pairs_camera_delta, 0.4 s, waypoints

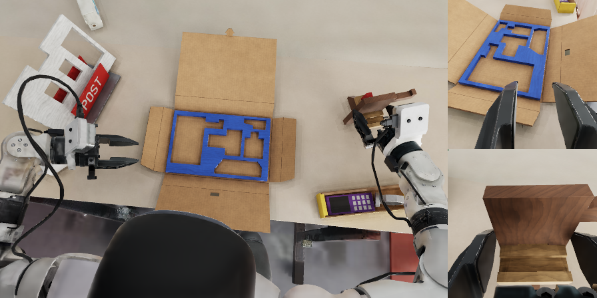R 302 -77 643, -19 -72 66, 98 -21 6, 64. L -173 6 602, 92 1 39, 11 95 -30, 29. Camera 684, 0 -29 -96

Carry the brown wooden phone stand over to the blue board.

R: position x=-31 y=-1 z=-38 rotation rx=-0.9 ry=-2.2 rz=-6.9 grip=-24 | L: rotation rx=+0.0 ry=-0.1 rz=-0.1 grip=-1
